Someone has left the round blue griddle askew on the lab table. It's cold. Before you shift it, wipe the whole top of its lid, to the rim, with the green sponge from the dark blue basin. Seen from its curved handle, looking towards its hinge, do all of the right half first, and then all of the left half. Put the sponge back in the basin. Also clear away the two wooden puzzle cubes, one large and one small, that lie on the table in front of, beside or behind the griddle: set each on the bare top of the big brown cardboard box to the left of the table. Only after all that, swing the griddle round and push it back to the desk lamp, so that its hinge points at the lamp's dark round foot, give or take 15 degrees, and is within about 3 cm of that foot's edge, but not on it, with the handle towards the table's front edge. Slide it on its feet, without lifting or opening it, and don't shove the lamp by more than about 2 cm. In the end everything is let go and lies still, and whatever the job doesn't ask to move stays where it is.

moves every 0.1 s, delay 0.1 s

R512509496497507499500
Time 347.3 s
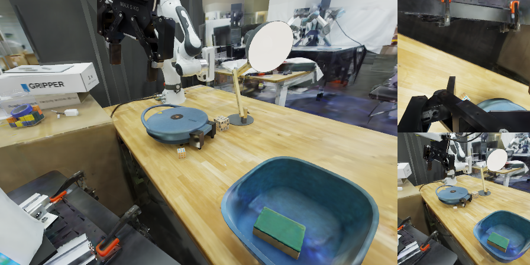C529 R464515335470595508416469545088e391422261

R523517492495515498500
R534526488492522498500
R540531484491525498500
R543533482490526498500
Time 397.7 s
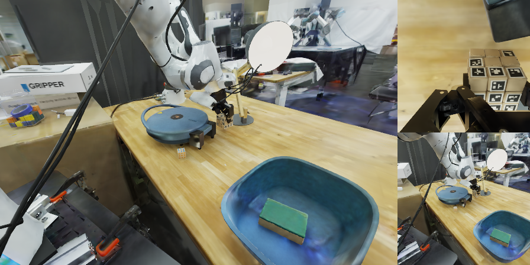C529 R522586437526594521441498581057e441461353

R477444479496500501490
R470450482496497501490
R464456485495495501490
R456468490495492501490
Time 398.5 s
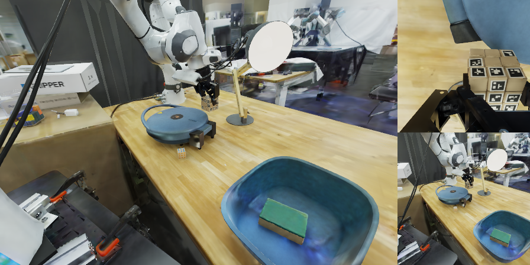C529 R504567438520596521432498573057e430444346

R451496499494486500490
R451495500495486500490
R452494500495485500490
R452493500495485500490
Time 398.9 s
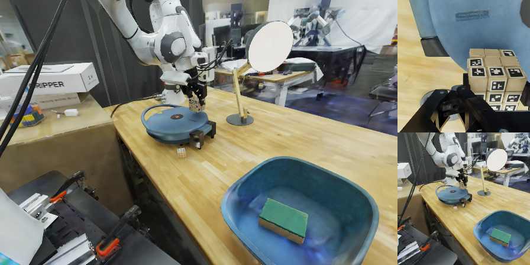C529 R489568442516596521423499563057e427442346

R452493499495485500490
R452493499495485500490
R452493499495485500490
R453494499495485499490
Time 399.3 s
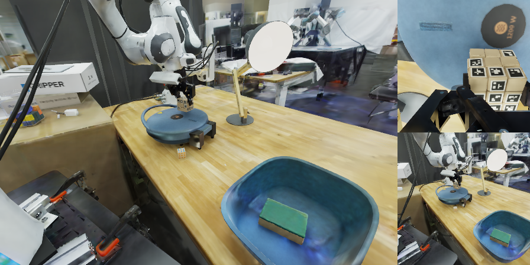C529 R475569447511597522414498551057e424441346

R454494500496485499490
R454494500496485499490
R454494500496485499490
R455494499496485499490
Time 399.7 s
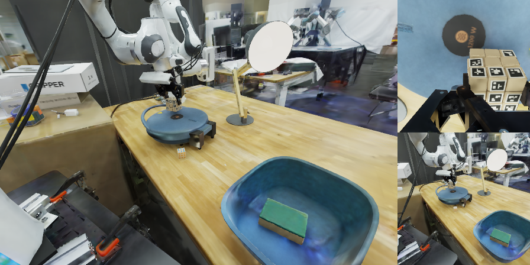C529 R459569451506597522407497537057e421441347

R455494500496485499490
R456494500497485499490
R457494501497485499490
R457495502497485498490
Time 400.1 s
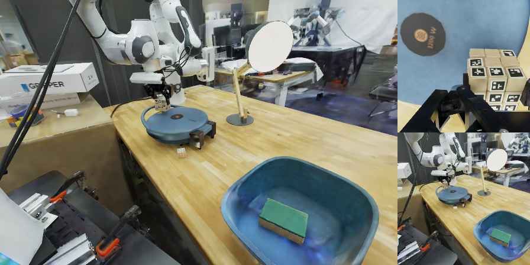C529 R446570455502598522403496525057e419441348

R457496502497485498490
R457496504497485498490
R454497507498485499490
R442496513499484500490
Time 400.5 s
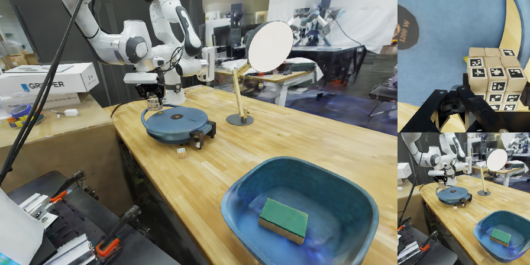C529 R437570456500598520401497511057e417441348

R430497517500483501490
R418499521500482502490
R425499519500487503490
R500500500500500500490
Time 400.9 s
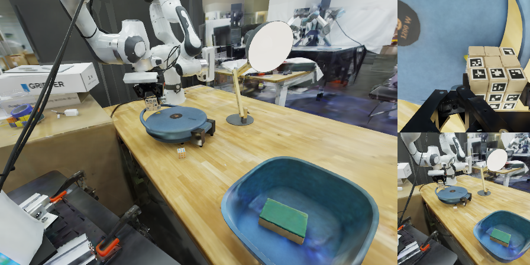C529 R435570456499598520400498502057e417441348

R500500500500500500490
R510499497
R504499499
R502499499
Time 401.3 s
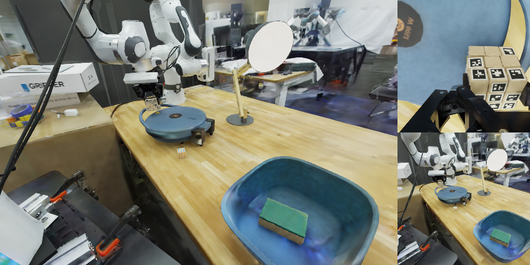C529 R435570456499598520400498502057e417441348

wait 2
R502487498
R504475497
R496464498500497501490
R487455498500494502490
R472462500499491502490
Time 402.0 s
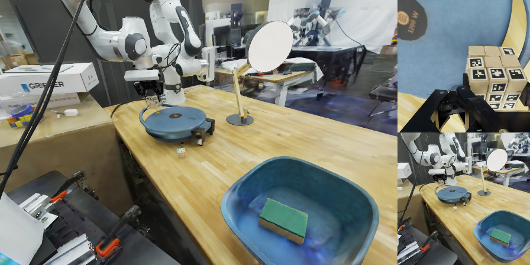C529 R435565458498598521400498500057e417440347

R461472503499490502490
R454485505499489502490
R452494507499489502490
R453499508499488502490
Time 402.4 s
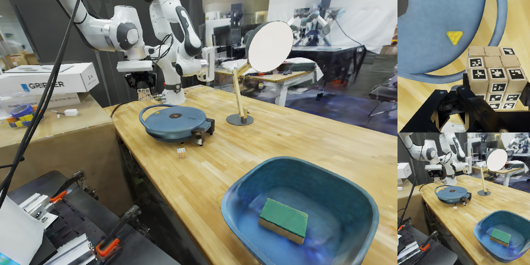C529 R425558460494597522401496491057e415437345

R454500510499488501490
R454502512500488501490
R454503514500488501490
R454505514500488501490
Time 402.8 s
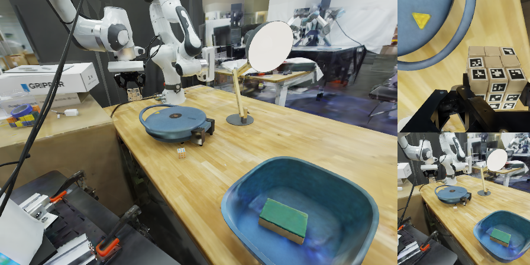C529 R409558464489597522403495477057e413438347

R454505515500488501490
R455506515501488501490
R455507515501488501490
R455508515501488501490
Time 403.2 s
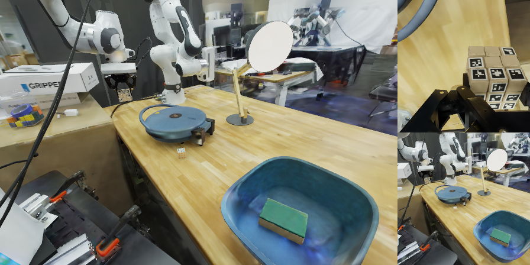C529 R395560468485596522407493465057e410442350

R455508516501488501490
R455509516502487501490
R455509516502487501490
R455509516503487500490
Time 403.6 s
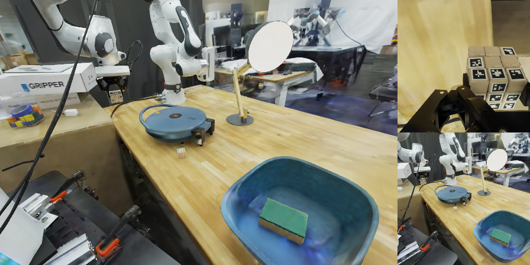C529 R383562471480595522411492455057e409445353

R455509517503487500490
R454509518503487500490
R454510518504487500490
R455510518504488499490
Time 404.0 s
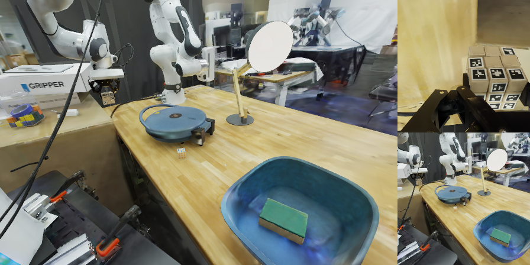C529 R369564475475594522418491444057e406450357

R455511518504487499490
R455511518504487499490
R455510519505487498490
R455511519505487498490
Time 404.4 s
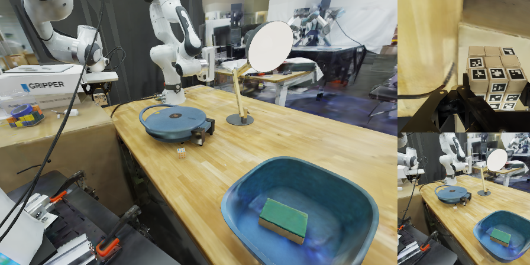C529 R355566479470593523425492434057e402456362

R455511519505487498490
R455511518505487498490
R455512518505487498490
R456516518505487498490
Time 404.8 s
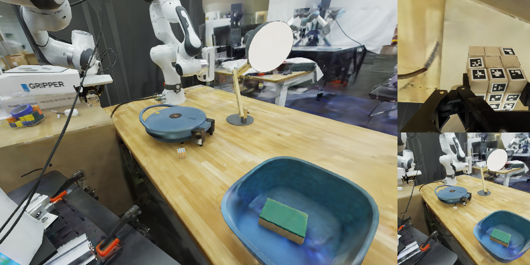C529 R341569483466591524434495425057e398464365

R457520517504488498490
R465529515504490498490
R473535512503492498490
R483531509502494497490
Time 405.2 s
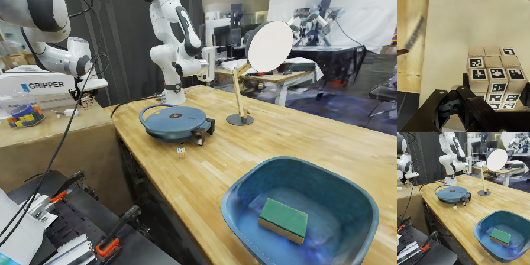C529 R328576487462589524443497418057e393475369

R491528507502496497490
R495523506501497497490
R496519504501498497490
R496516503501498497490
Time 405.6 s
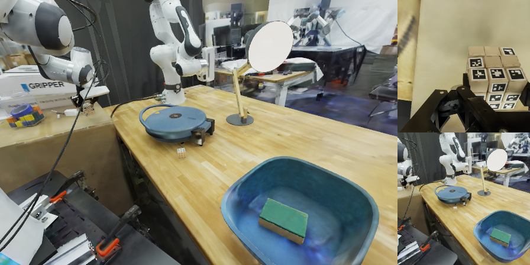C529 R327584488461589523444497417057e391483370

R495511501501498497490
R495509501501498497490
R495508501501498496490
R495509501502498496490
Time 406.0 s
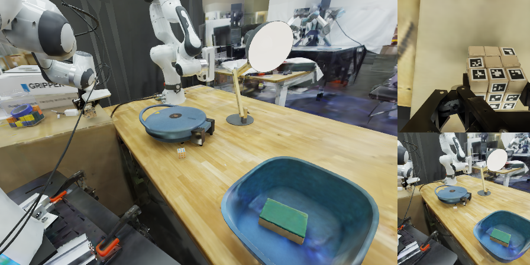C529 R327587489461589523444497417057e391486371

R495510501502498496490
R495511501501498496490
R496510501501498497490
R496507501502498496490
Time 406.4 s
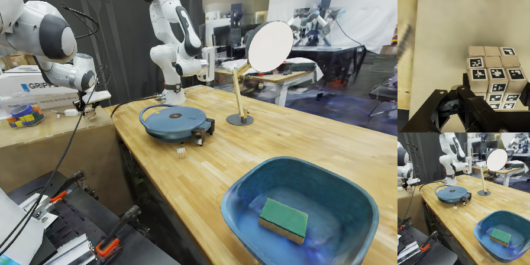C529 R327590489461589523445497417057e390488371

R496504501501498496490
R496502501501498496490
R496501501501498496490
R496501500501498496490
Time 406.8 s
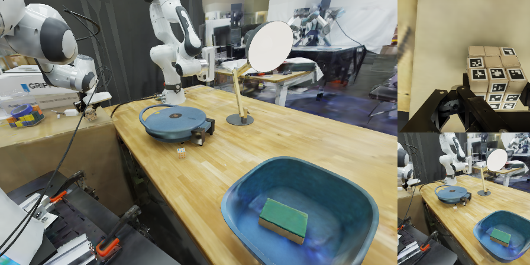C529 R327591489461589523445497417057e390490371

R496502499501499497490
R497501498
R500501499
hold
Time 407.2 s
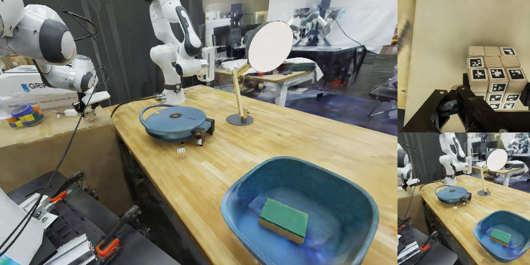C529 R325591489462590524447500415057e389490371

R503500500
R502500500
hold
hold
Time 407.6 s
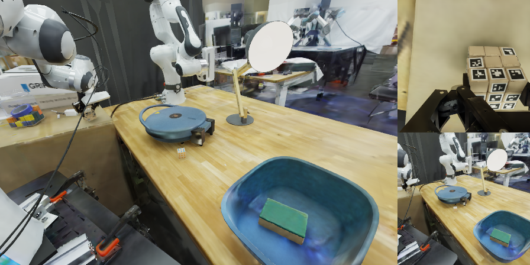C529 R326591489463590524446500416057e389490371

hold
hold
R500499500500500500521
R500499500500500500521
R500499500500500500521
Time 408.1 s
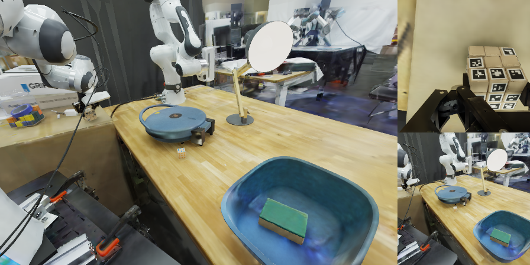C529 R326591489463590524446500416065e389490371

R500499500500500500512
hold
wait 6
R505487496
R511474492
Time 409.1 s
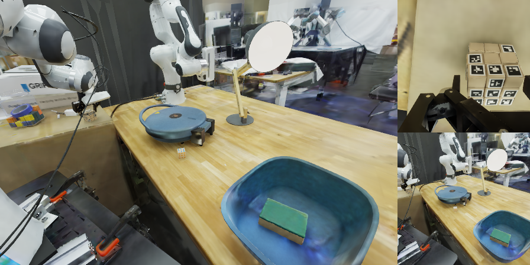C529 R326591489463590524446500416077e389489371

R516463488
R521456482
R525456476
R527459471497501500500
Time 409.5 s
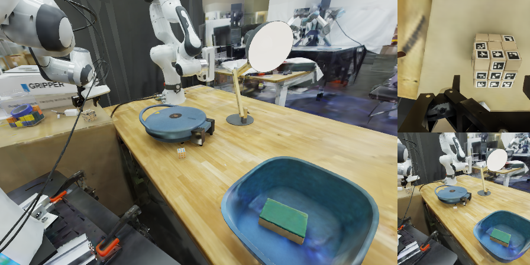C529 R329582490464590526445502416077e392482370

R530470464496502501500
R533479460495503501500
R535488457495505501500
R536493457494506502500
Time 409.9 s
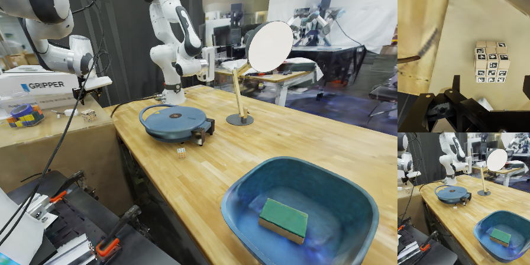C529 R339572484467591525443502418077e398468367

R536494456495506502500
R535494457495506502500
R535493457495506502495
R534492457495507502495
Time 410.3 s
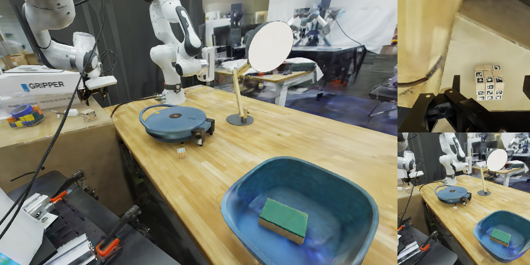C529 R351571476470592523439500421077e404458362

R534491458495507502494
R534490459496507502500
R534490459496507502500
R533491459496507502500
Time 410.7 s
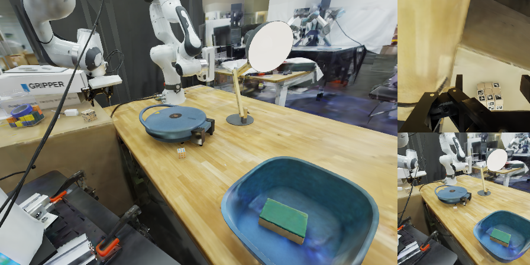C529 R363570467472594521434498425071e408450357

R533491459496507502500
R533491460497506501500
R533491461497506501500
R533491461497506501500
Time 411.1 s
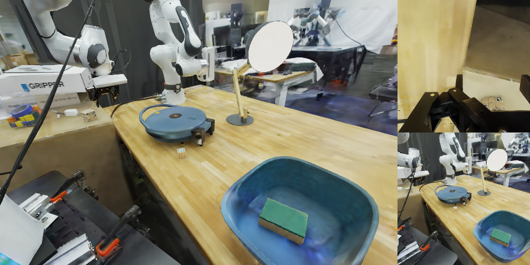C529 R375569459475595520429496430071e412443351

R533491461497506501495
R534491462498506501495
R534492462498506501494
R534492462498506501500
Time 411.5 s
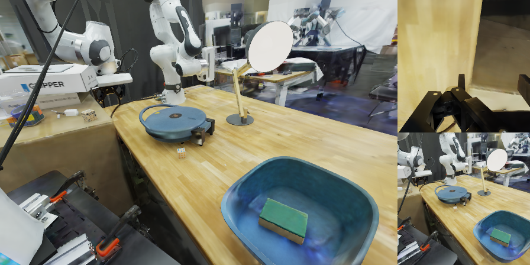C529 R387568450478596518424495436066e414437345

R534493463498505501500
R534493463499504501500
R534494464499504500500
R535494464499504500500
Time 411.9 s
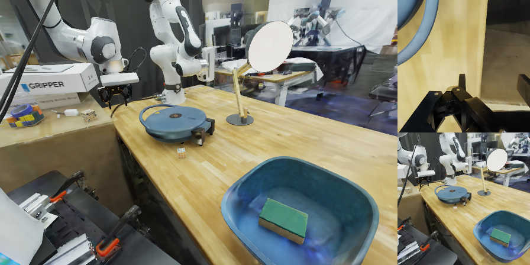C529 R400567441481597517418494442065e417432338

R535495465499505500500
R535495465499505500500
R537496465499505500495
R537496465499504499495
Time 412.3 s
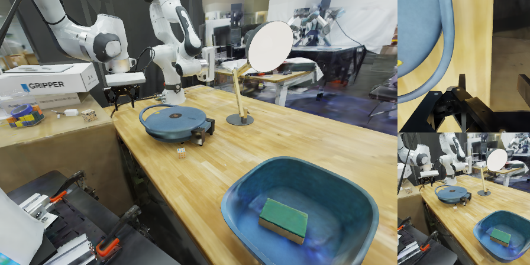C529 R410566434483597516415494448065e418429334

R537496466499504499494
R537497466499504499500
R537497466499505500500
R537498466499505500500
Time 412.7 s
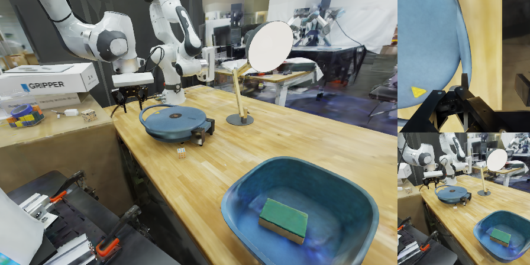C529 R423567426486598515412495453060e419427329

R537498467499505500500
R536498467499504499500
R536498468499504499500
R536499468499504499500
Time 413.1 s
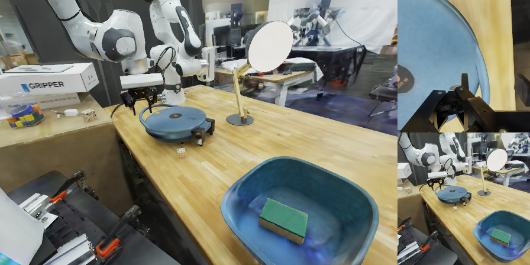C529 R435567418489599513408496460060e420425326

R536499468499504499495
R537500468499504499495
R537500468499504499494
R537500468499504499500
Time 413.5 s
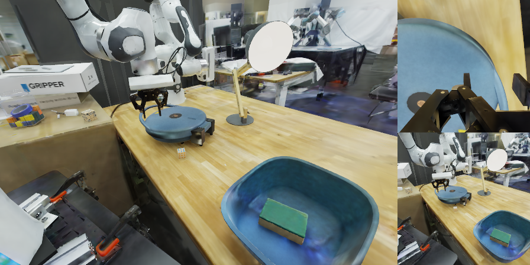C529 R449568410492599512405497468054e421425323

R537500468499504499500
R537500468499503498500
R535500469499503498500
R531500472499502498500
